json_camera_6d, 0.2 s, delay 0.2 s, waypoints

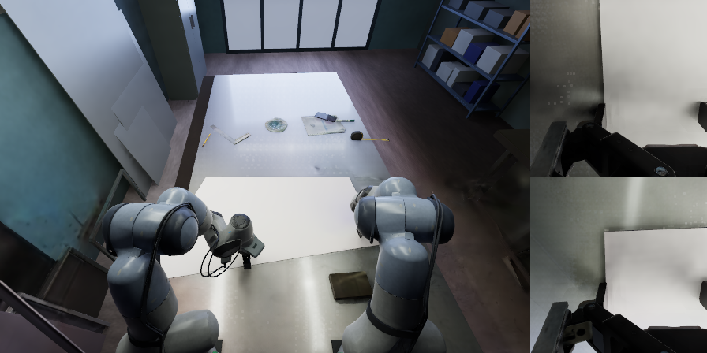R 514 294 1233, -4 69 72, -99 7 -13, 88. L -87 377 1162, 1 63 78, -16 -77 62, 88. Camera 1109, -1 -68 -73
{"right": {"position": [0.514, 0.294, 1.233], "rotation": [0.141, 0.721, -0.679, -0.989, 0.072, -0.129], "gripper": 0.088}, "left": {"position": [-0.087, 0.377, 1.162], "rotation": [-0.987, 0.131, -0.098, -0.163, -0.767, 0.621], "gripper": 0.088}}

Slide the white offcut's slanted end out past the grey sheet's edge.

{"right": {"position": [0.508, 0.297, 1.231], "rotation": [0.143, 0.722, -0.677, -0.988, 0.065, -0.139], "gripper": 0.088}, "left": {"position": [-0.091, 0.377, 1.162], "rotation": [-0.987, 0.127, -0.100, -0.161, -0.762, 0.627], "gripper": 0.088}}
